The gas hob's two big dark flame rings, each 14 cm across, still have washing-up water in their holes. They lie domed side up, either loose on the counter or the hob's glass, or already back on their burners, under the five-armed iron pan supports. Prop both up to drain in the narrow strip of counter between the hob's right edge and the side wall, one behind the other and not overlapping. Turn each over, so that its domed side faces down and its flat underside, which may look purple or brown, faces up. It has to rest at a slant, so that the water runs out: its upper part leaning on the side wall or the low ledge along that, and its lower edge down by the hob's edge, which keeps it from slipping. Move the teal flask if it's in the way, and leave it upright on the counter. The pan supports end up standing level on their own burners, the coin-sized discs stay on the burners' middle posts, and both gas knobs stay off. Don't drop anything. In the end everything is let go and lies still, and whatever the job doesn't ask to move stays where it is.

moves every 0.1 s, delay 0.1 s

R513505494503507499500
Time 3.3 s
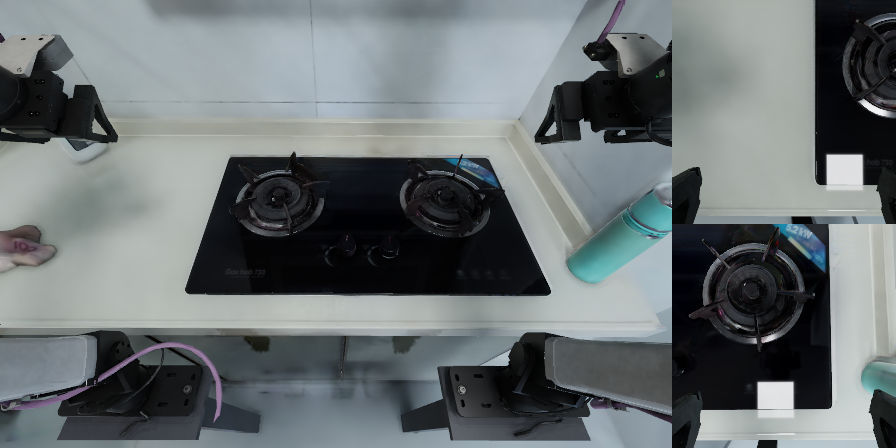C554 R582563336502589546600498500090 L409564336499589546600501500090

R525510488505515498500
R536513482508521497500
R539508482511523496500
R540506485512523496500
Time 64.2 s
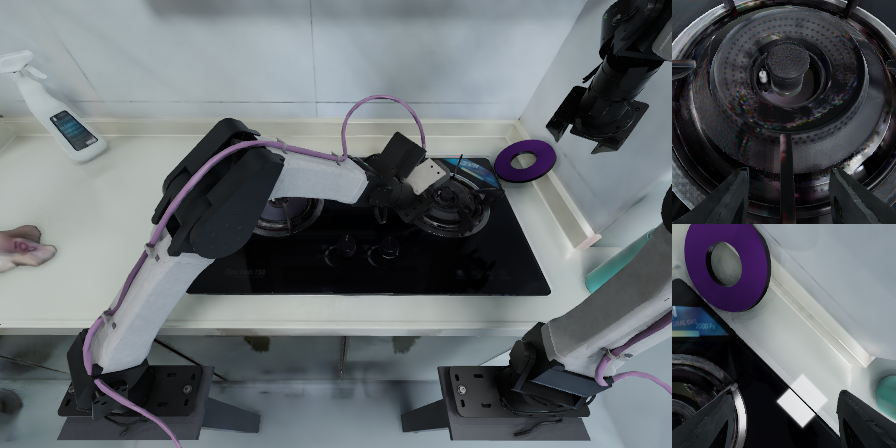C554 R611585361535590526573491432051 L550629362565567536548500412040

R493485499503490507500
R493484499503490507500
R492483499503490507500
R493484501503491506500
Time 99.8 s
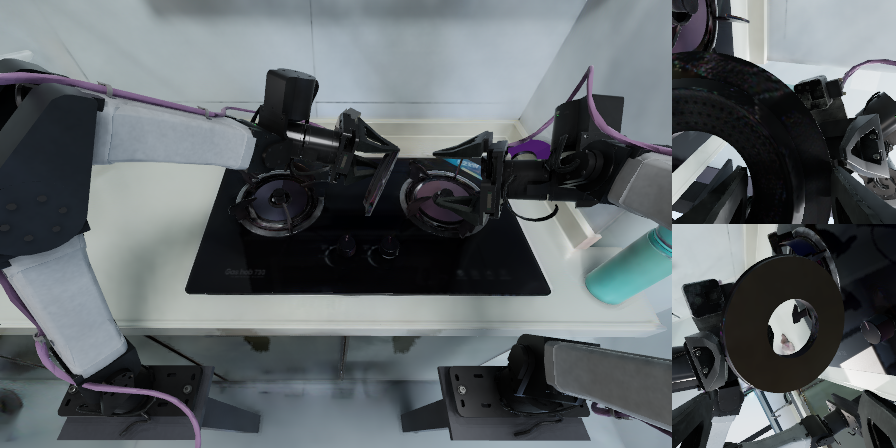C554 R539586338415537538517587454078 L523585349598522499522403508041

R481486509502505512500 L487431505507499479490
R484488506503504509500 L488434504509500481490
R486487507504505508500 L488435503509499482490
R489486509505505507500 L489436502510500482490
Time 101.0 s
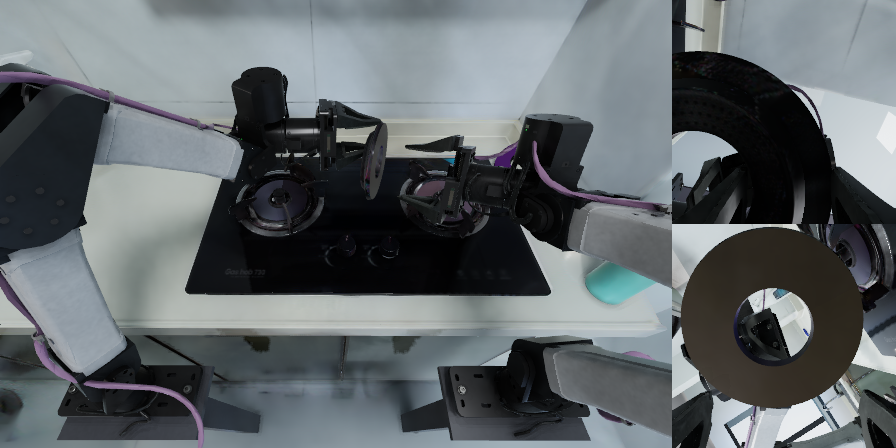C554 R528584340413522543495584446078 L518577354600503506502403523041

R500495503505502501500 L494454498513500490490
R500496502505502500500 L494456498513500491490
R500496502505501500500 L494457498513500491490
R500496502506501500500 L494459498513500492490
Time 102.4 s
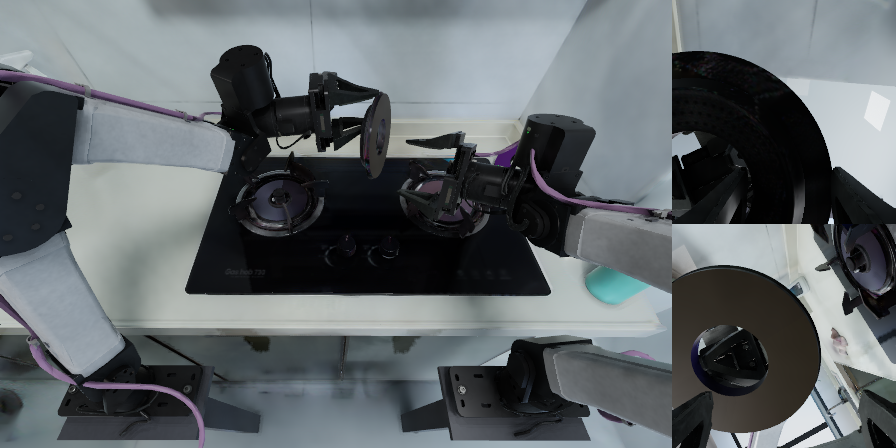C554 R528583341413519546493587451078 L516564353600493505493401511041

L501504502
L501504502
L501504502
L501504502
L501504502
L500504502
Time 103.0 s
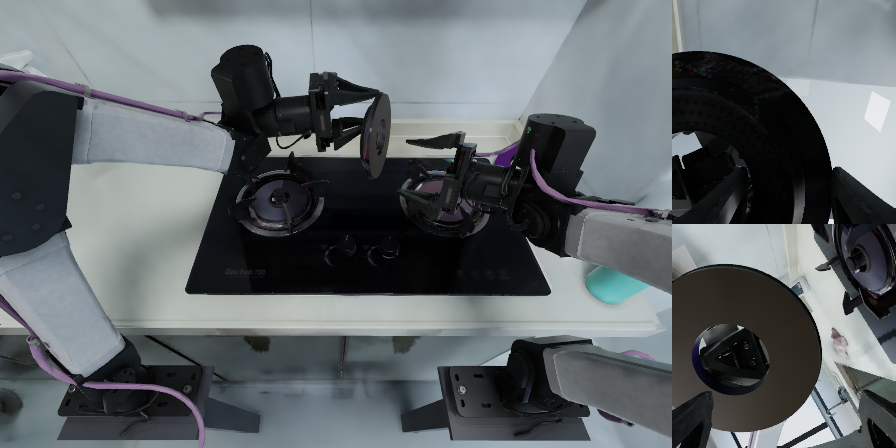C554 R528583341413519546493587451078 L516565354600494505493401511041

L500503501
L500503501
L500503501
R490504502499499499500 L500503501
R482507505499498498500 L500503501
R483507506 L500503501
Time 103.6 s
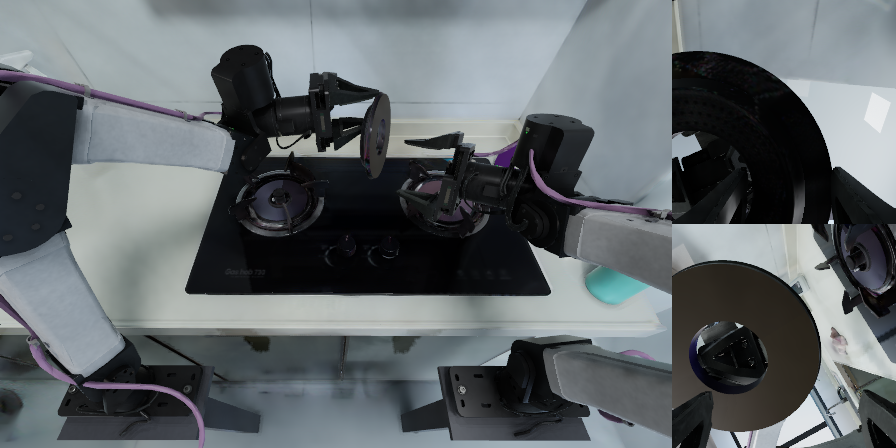C554 R525584340412520544495586450078 L516565354600494505493401512041

R486505512 L500502501
R488498515 L500502500
R487496515503501500500
R492493514504501500500
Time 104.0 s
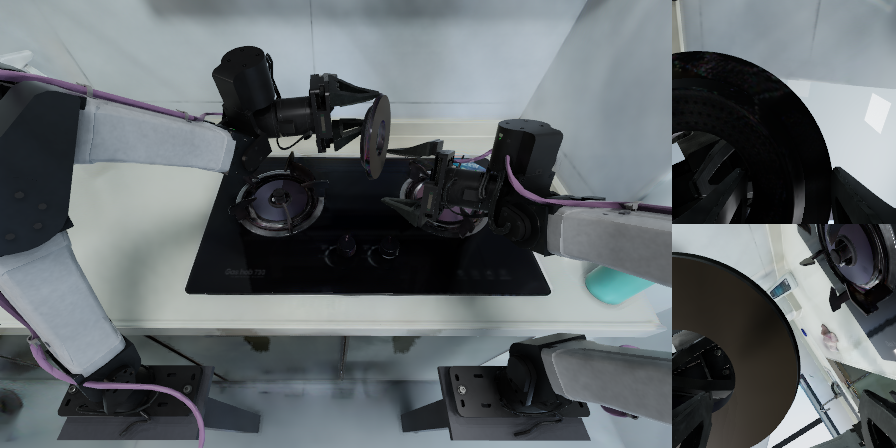C554 R520588341412524542497584446078 L516565354600494505493401512041

R493491515504502500500
R493490514504502501500
R491492514504501501500
R492493514504501501500
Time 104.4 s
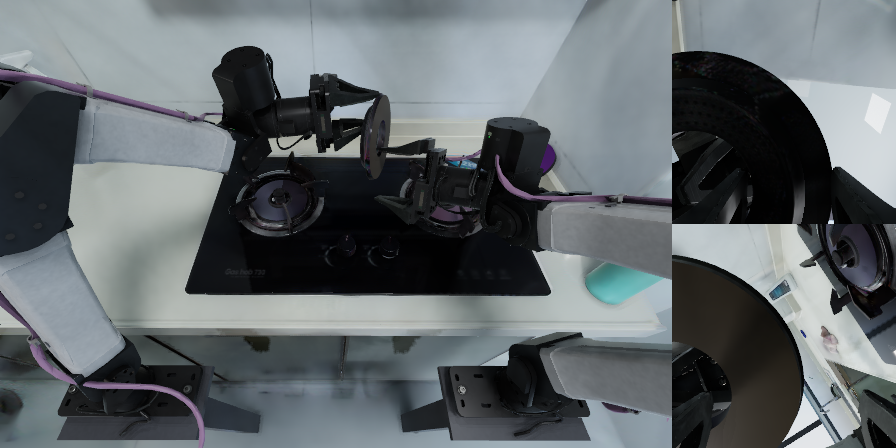C554 R518589343412524542497585447078 L516565354600494505493401512041

R492493514504501501500
R493491512504501501500
R495490511504501501500
R497490510504501501500
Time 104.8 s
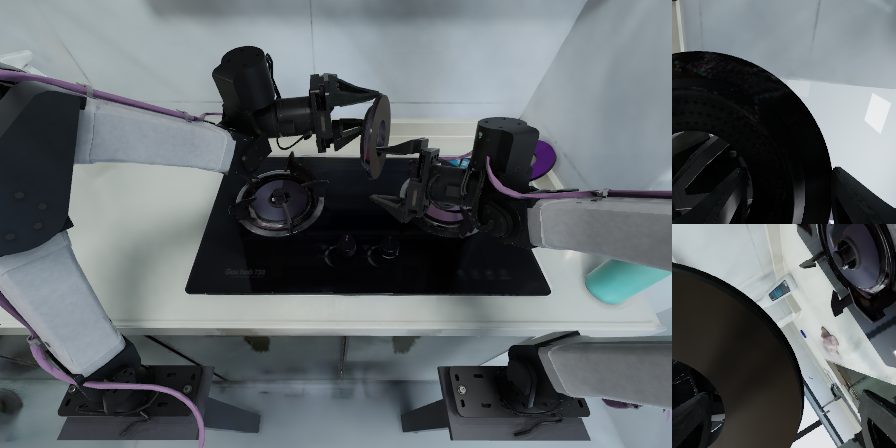C554 R516589344412524542497585447078 L516565354600494505493401512041

R498491510503501501500
R498492509503501500500
R498492509503501500500
R499494506
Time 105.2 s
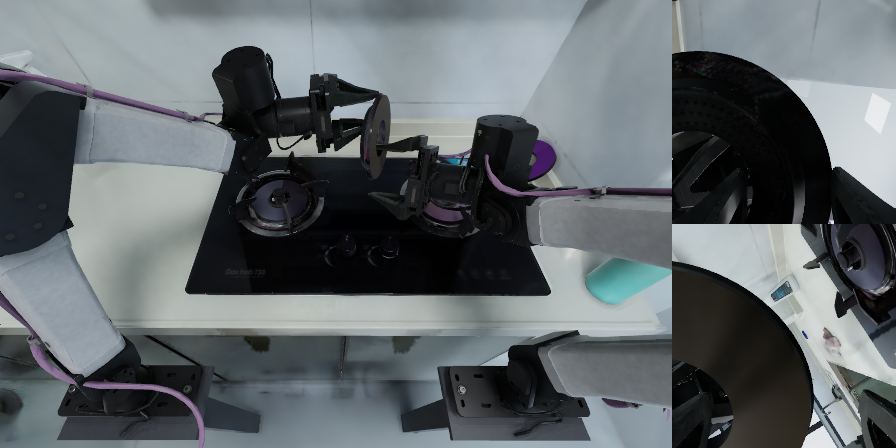C554 R516588345413523543497585448078 L516565354600494505493401512041

R500497504
hold
R500500501501500500460
R500499500501500500460
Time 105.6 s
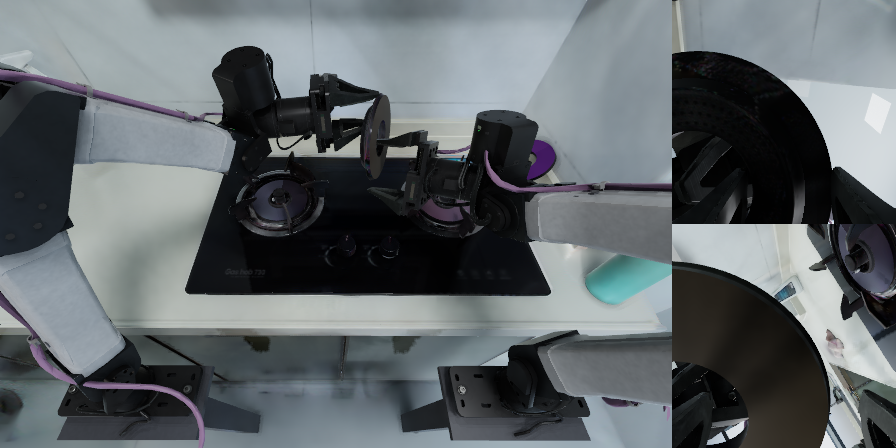C554 R515587346413522544496586449060 L516565354600494505493401512041

R500499500501500500460
R500499500501500500460
R500499500501500500460
R500498500501500500460
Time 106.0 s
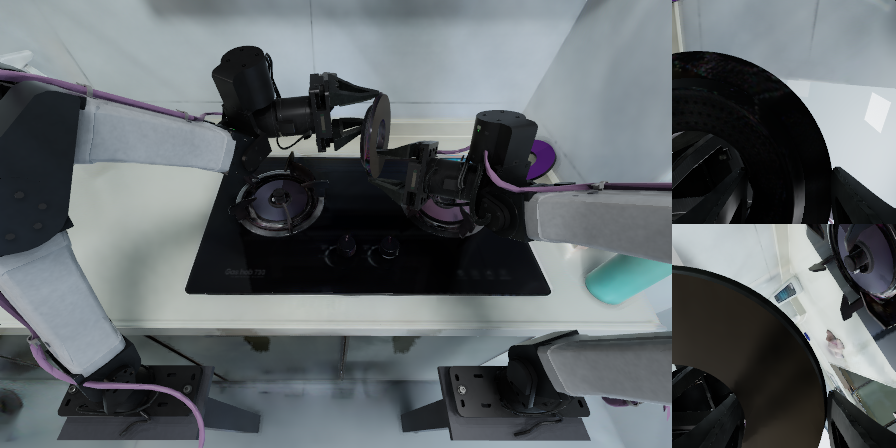C554 R515587346413522544496586448043 L516565354600494505493401511041

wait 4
R499487500506499501490 L501506500498500502490
R497475500512497503490 L501511500496500503490
R497475500511497503490 L501515500495501503514
R497476500511498503490 L501520500493501504500
R511476496510498501490 L501524500492501505523
R525476491509499500490 L502529500491501506510
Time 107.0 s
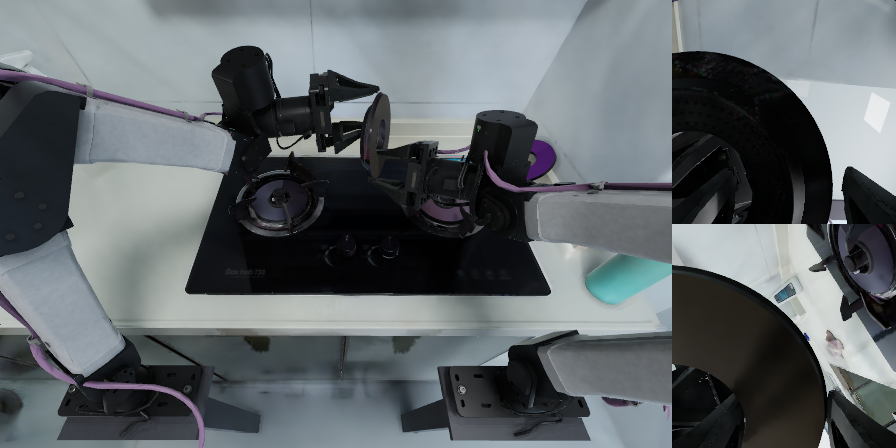C554 R515587346413523544497586449043 L516565354600493505493401512056

R536479489506502494490 L488529499491501506505
R541486489503505489490 L475528499491501506500
R537496489498505484490 L464524496494501508500
R536501492494507482490 L460511491499502508500
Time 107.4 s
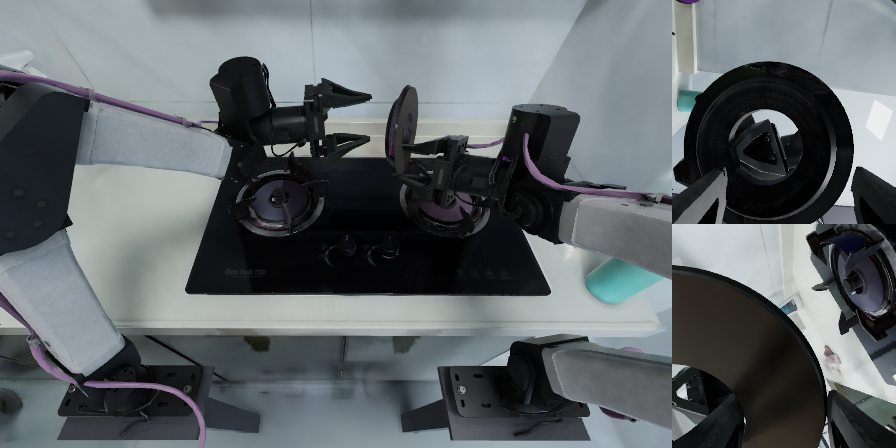C554 R527584345418528551500588452043 L512571355600497507496402517063

R537503494493509480490 L461499481505504512500
R540505494493511479490 L463498475509505515500
R541505494493511478490 L463505473509506519500
R542505495493512478490 L463514473507506521500
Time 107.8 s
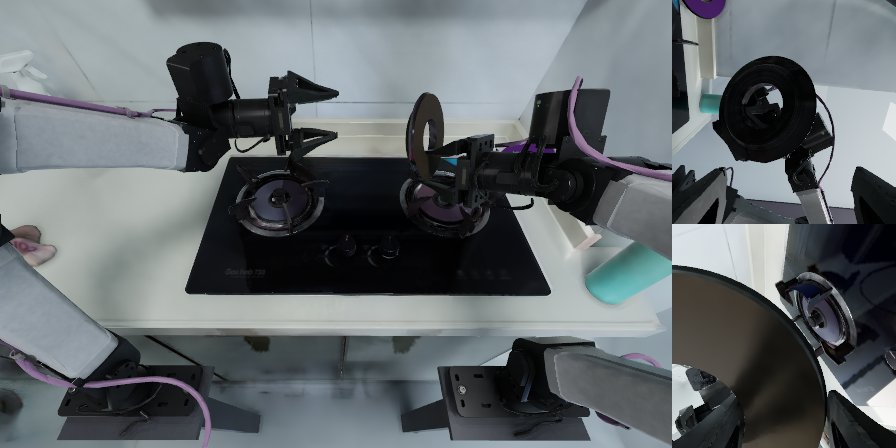C554 R539587345432548556512582444043 L499567353599505510504400508063

R542503496494512478490 L463518474505506523500
R543502496494512478490 L463516472505506522500
R543501497494513478490 L462514469505506522500
R544500498494513478490 L460512466505506521500
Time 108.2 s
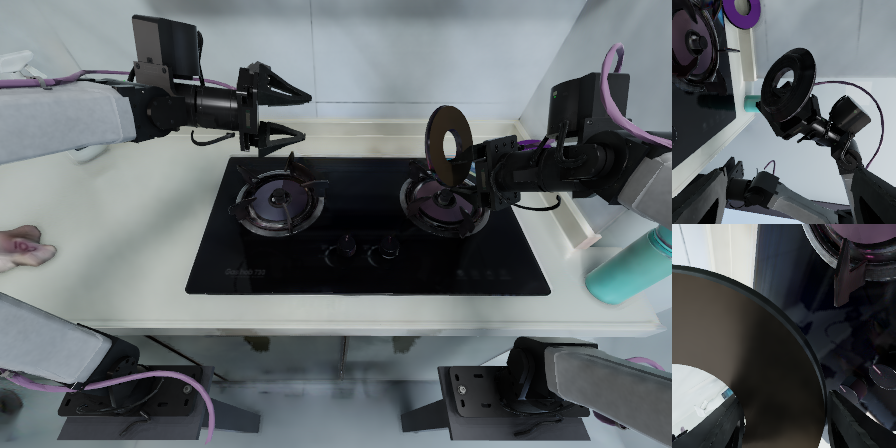C554 R554590343456569558523571433043 L485567349596525511526404494063

R544502499494514478490 L460511465505506521500
R546504499493515478490 L459510465505506521500
R546505499493515478490 L459509464506506521500
R547503500493516478490 L459507463506506521500
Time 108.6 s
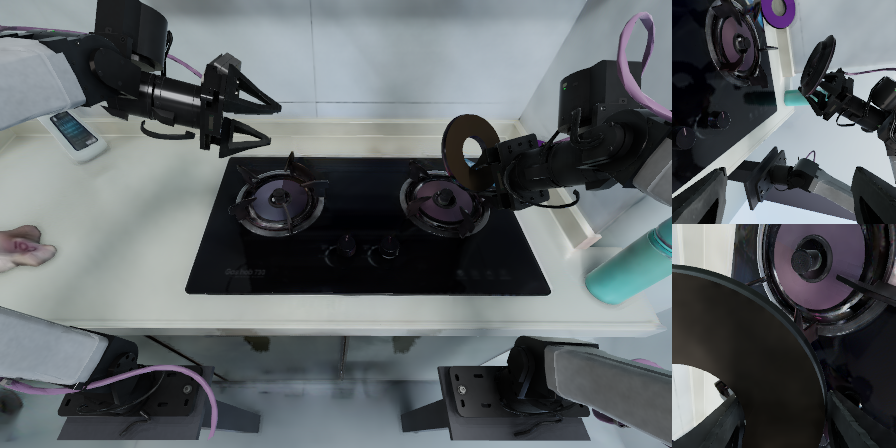C554 R566593343481581556529559424043 L473567345590542514544412484063

R548501501494516478490 L460506462506505521500
R549500502494517478490 L461504463506505520500
R550499501494517478490 L473504468502505514500
R551499501494518477490 L486504474499505509500
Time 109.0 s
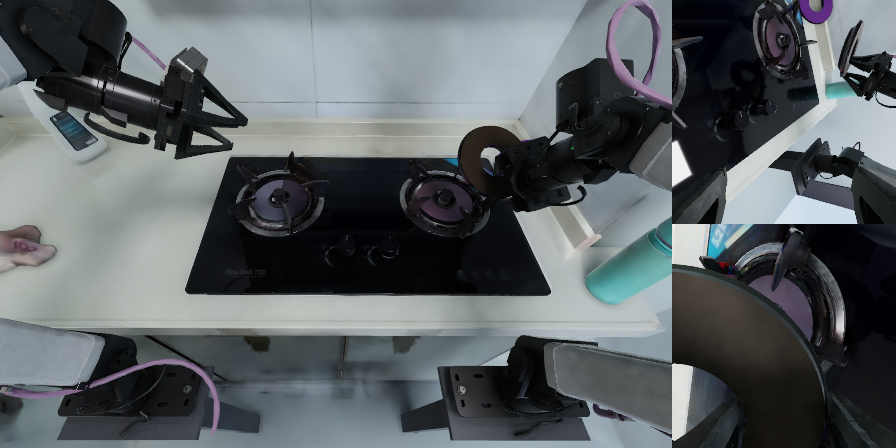C554 R577596342502587550530547417043 L462567340581555519558423475063

R551498500495518476490 L496504479496505504500
R552498500495518476490 L499503483495504502500
R553497500495518475490 L500501484495504501500
R554495501496519474490 L501500485495503500500
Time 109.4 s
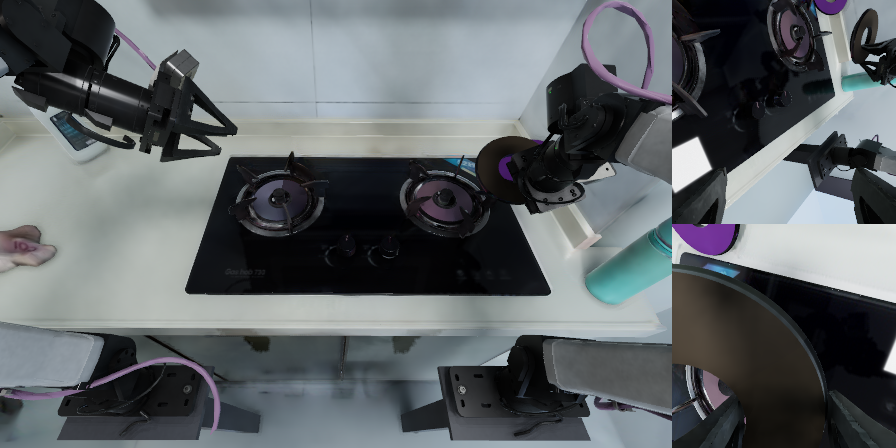C554 R589599342527588539528532409043 L459568338578559519562427472063

R555493502497519473490 L501499487495502499500
R555492503498519473490 L501500490495502499500
R556491502498520472490 L501499492496501499500
R556490502498520472490 L501499495497501499500
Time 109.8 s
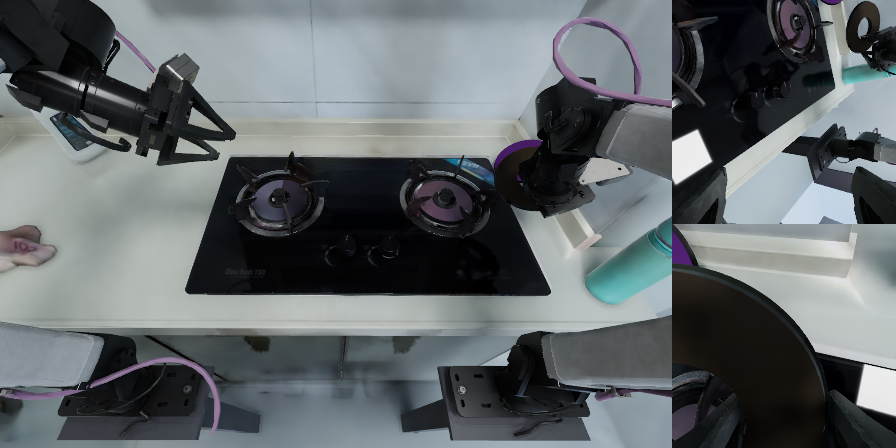C554 R602603342550583526521517404043 L459568335578561516562427473063

R556490501498520471490 L501499498
R556491499498520470490
R553497498498519471490
R550503497498518472490
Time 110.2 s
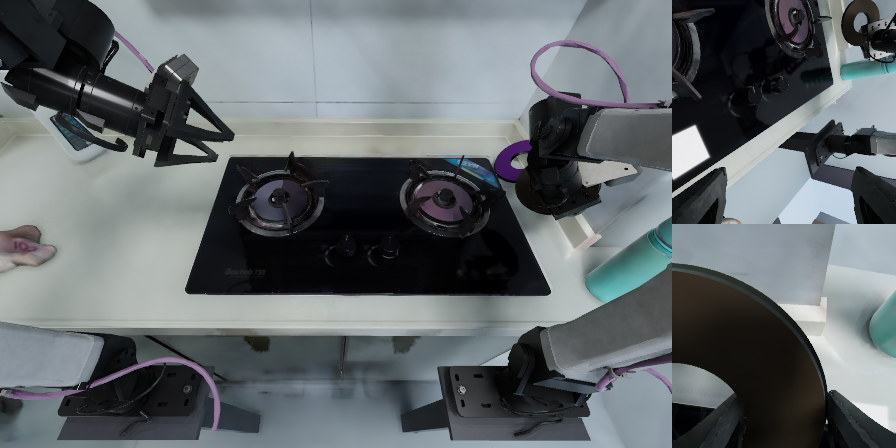C554 R617608343571570510509505401043 L459567334578560514562426473063

R542509496499515475490 L501501502
R534515495500513479490 L500502502
R524517492501510483490 L500502502
R517519492501508487490 L500501502
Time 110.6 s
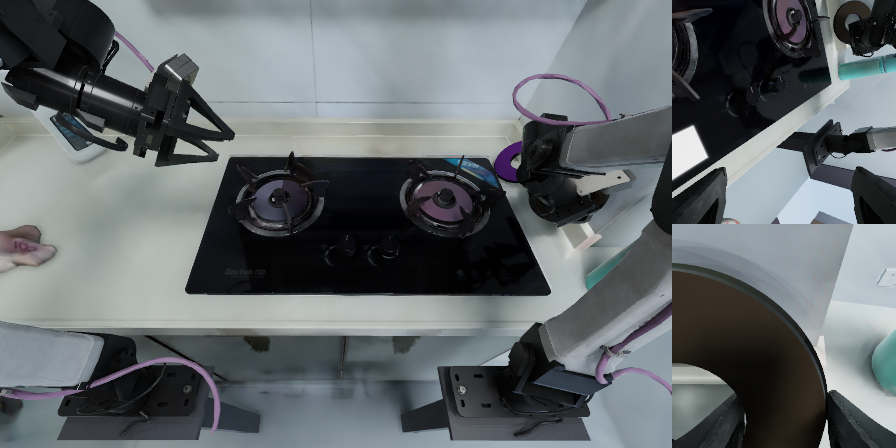C554 R624615344580560503503501400043 L459567334579560514561426474063

R510518489500506494490
R505517488498505500490
R501518485496505507490
R497523483494504512490
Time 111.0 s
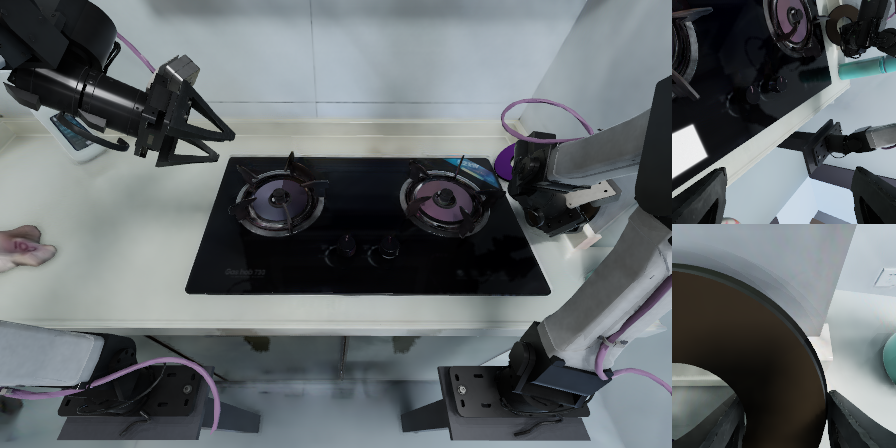C554 R626623343580560501502499400043 L459568334579560513561425474063

R497518484495504510490
R499510487496504506490
R498508487496504504534
R498508486496503503534
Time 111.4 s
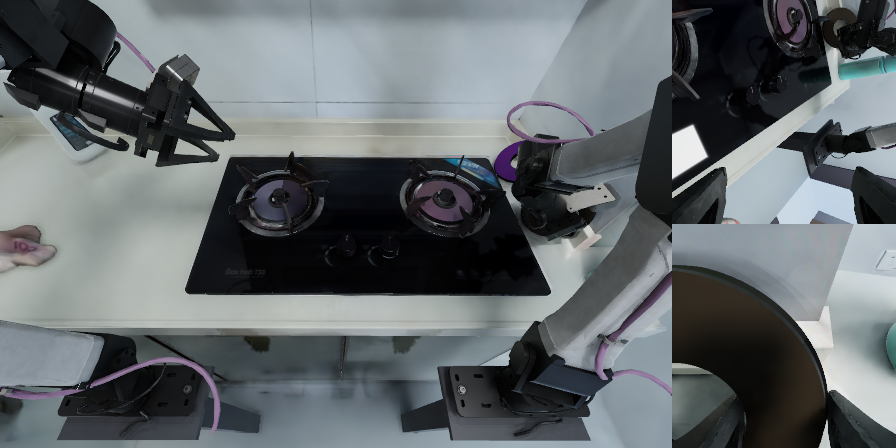C554 R625626343576565500502498400044 L459568334579560514561426474063

R498508486496503503529
R499508486495503502500
R499508486495503502500
R499507487495503502500
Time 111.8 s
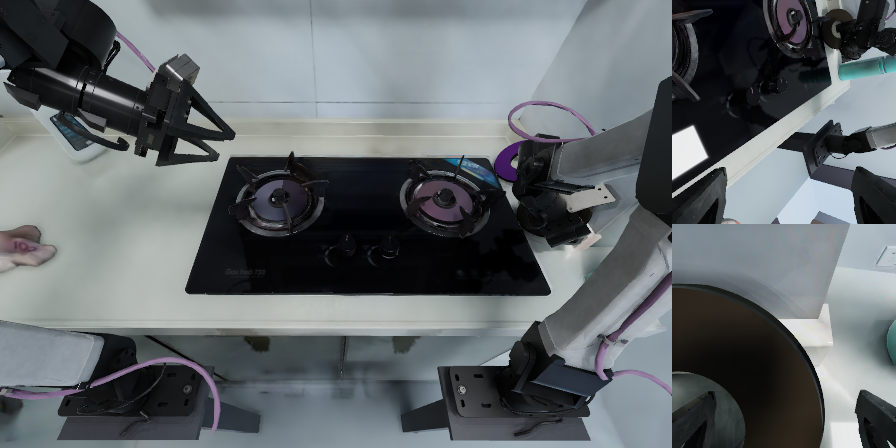C554 R625626342575566499500498400074 L459568334579560514561426474063

R499506490496502501500
R488494493497501501500
R478481497
R479478499
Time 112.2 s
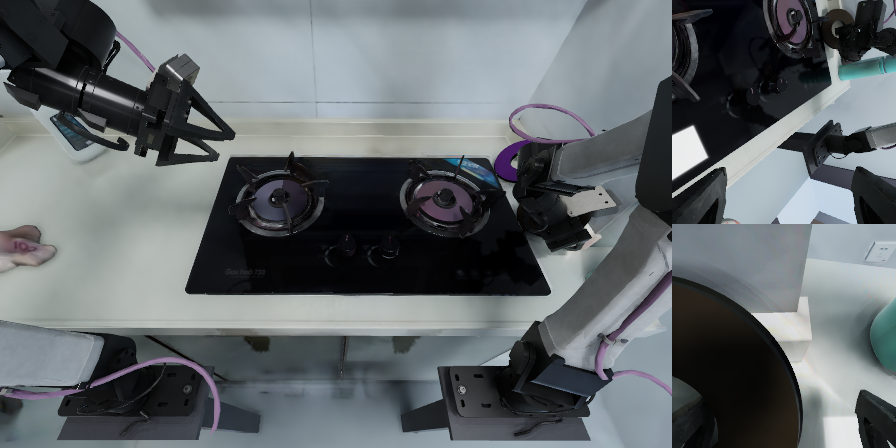C554 R624627339574567494497495400075 L459568334579560514561426474063

R476467502
R477459503
R480458504503500497500
R480454505503500497509
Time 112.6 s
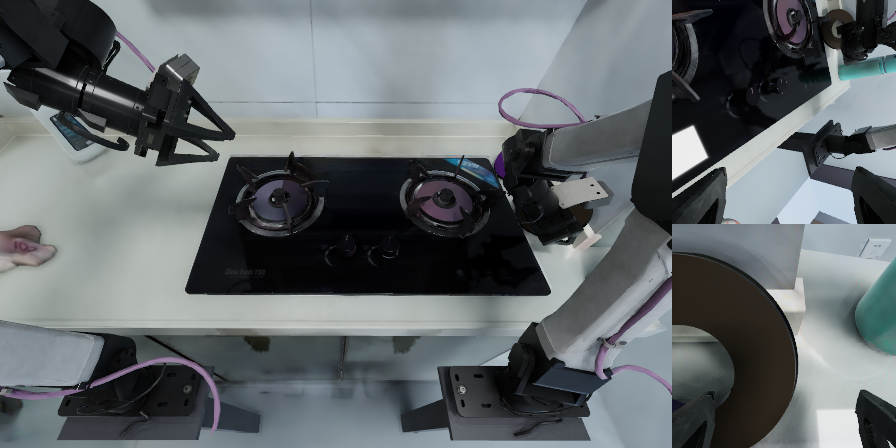C554 R615620341573568495499495400075 L459568334579560514561426474063

R482454501502501497509
R485454502502501496505
R490463500502501496500
R492467497501501496506
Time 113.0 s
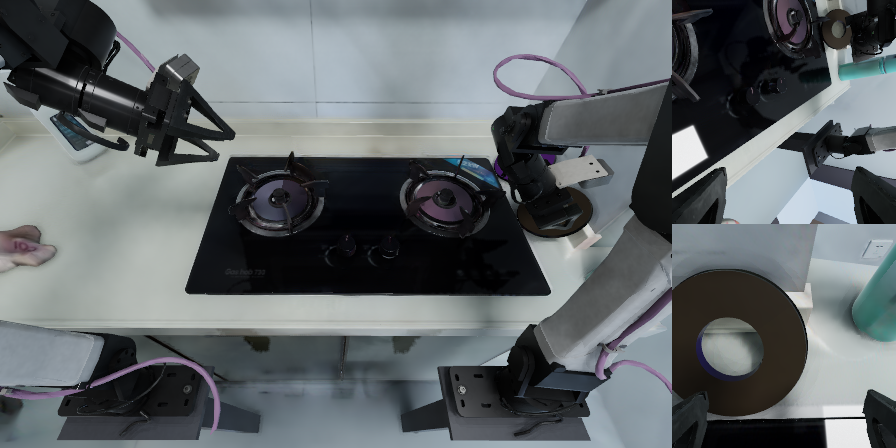C554 R610610344573569497498497400083 L459568334579560514561426474063

R493469497501500496506
R493468500502500496500
R494469501502499495500
R496471501502499495500
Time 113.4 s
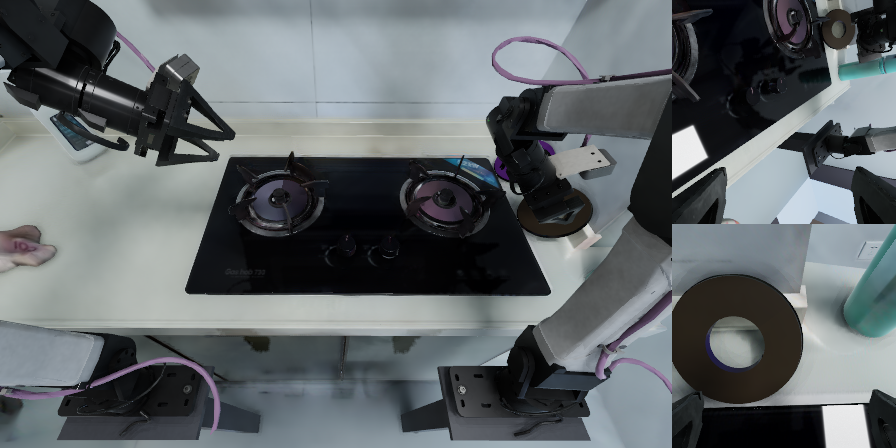C554 R608606343572569495497496400088 L459568334579560514561426474063

R497474500502499495500
R497475500503499496500
R497475501503499496500
R497474502503499496500
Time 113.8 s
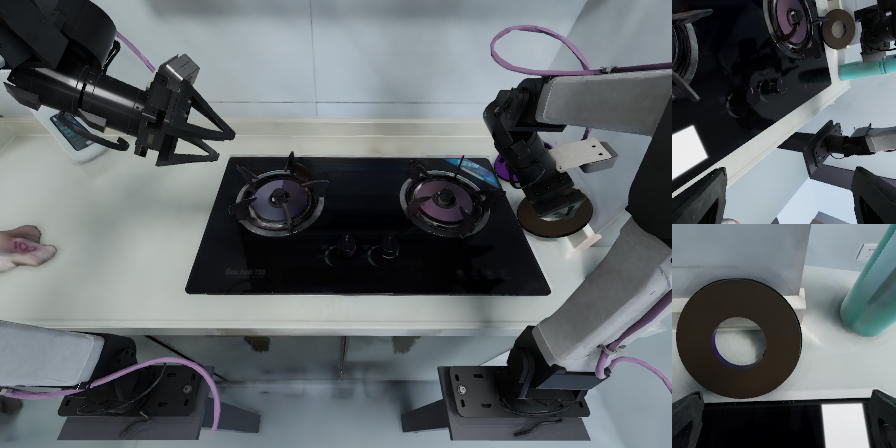C554 R606603344573568495497496400088 L459568334579560514561426474063

R497475502503499496500
R499479501503499496500
R500483499502499496500
R501484499502499496500
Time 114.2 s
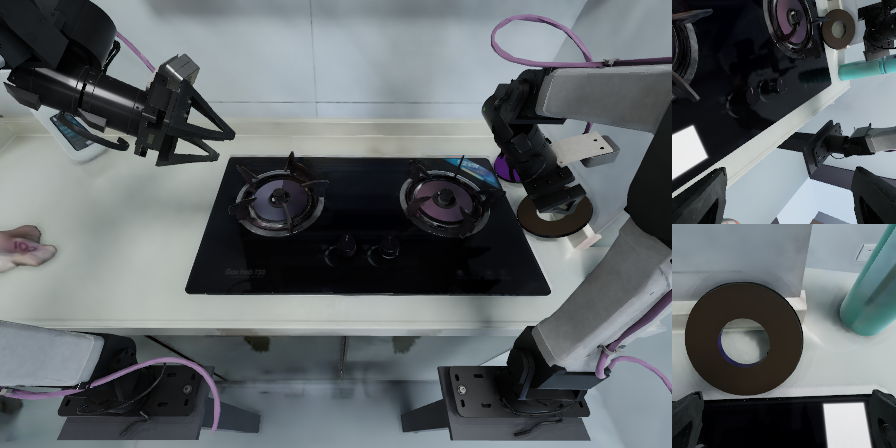C554 R605601344573568495497496400088 L459568334579560514561426474063

R501484500502499496500
R501484501503498496500
R501485501503498496500
R501489501502499497500
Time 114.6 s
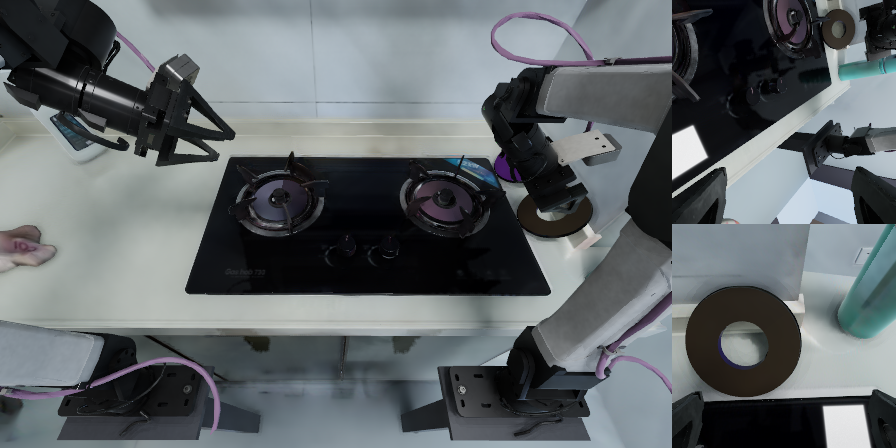C554 R605599344574567496497497400088 L459568334579560514561426474063

R501495501
hold
R500502500
R499503500
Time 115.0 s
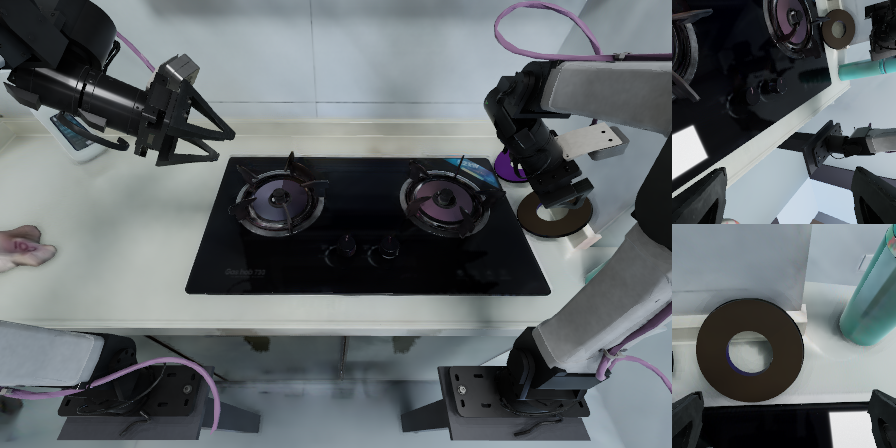C554 R605596344575566498497499400088 L459568334579560514561426474063

R499503500
R499503500
R500503500
R500503500
R500503500
R500503500
R500502500
R500502500
R500502500
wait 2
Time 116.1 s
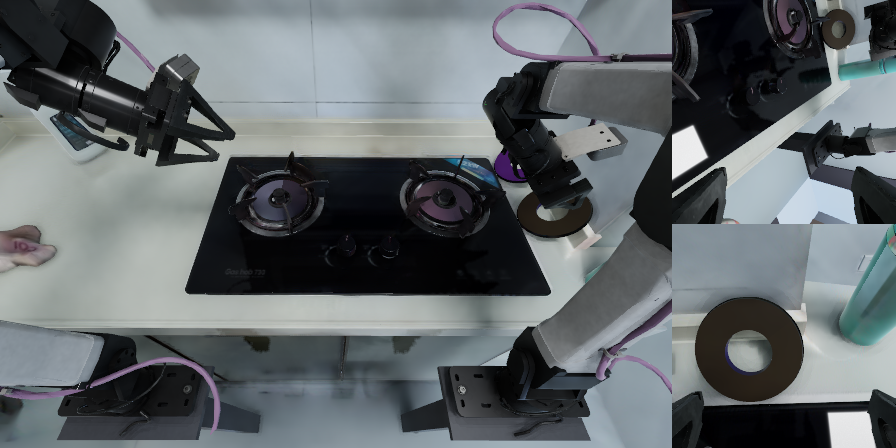C554 R605597344576565497498499400088 L459568334579560514561426474063

hold
hold
hold
hold
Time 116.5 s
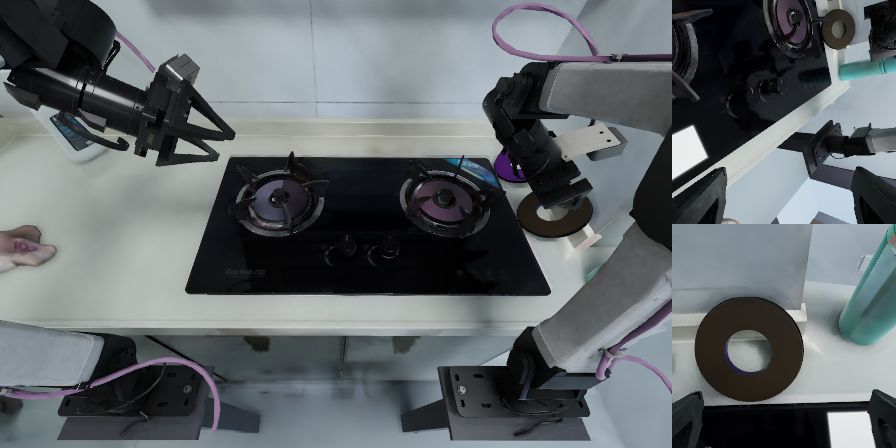C554 R605597344576565497498499400088 L459568334579560514561426474063

hold
hold
hold
hold
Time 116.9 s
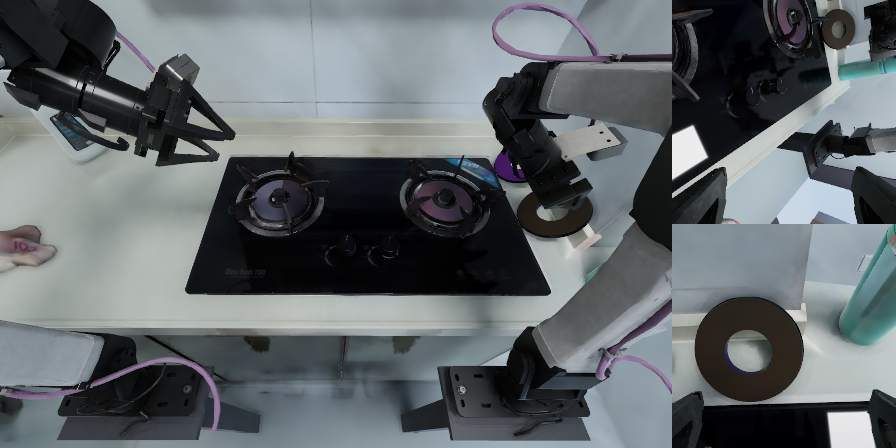C554 R605597344576565497498499400088 L459568334579560514561426474063

hold
hold
hold
hold
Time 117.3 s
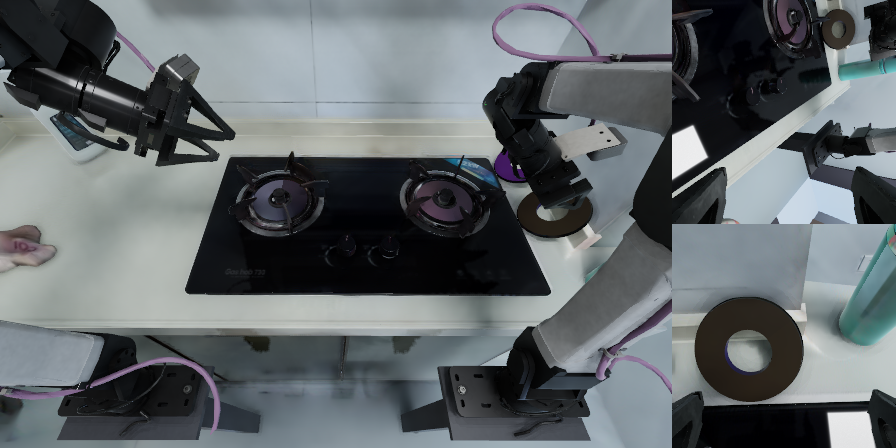C554 R605597344576565497498499400088 L459568334579560514561426474063

done
